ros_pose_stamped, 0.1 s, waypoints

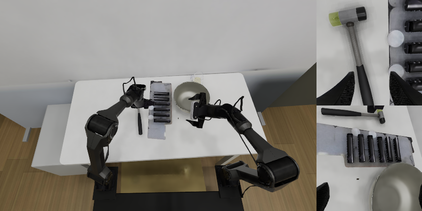R 282 -123 220, 44 58 -69, 89 -15 43, 99. L 379 129 94, 21 -4 -98, -11 -99 2, 44. Camera -131 38 1007, 49 -1 -87, -3 -100 -1
right_pose: {position: {x: 0.2823, y: -0.1229, z: 0.2201}, orientation: {x: -0.651, y: -0.649, z: -0.391, w: 0.056}}
right_gripper: {position: 0.0988}
left_pose: {position: {x: 0.3789, y: 0.1290, z: 0.0944}, orientation: {x: 0.993, y: -0.055, z: 0.108, w: 0.014}}
left_gripper: {position: 0.0444}

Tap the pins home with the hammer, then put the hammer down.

right_pose: {position: {x: 0.2824, y: -0.1236, z: 0.2200}, orientation: {x: -0.653, y: -0.647, z: -0.390, w: 0.052}}
right_gripper: {position: 0.0999}
left_pose: {position: {x: 0.3926, y: 0.1492, z: 0.0926}, orientation: {x: 0.990, y: 0.036, z: 0.135, w: -0.001}}
left_gripper: {position: 0.0452}
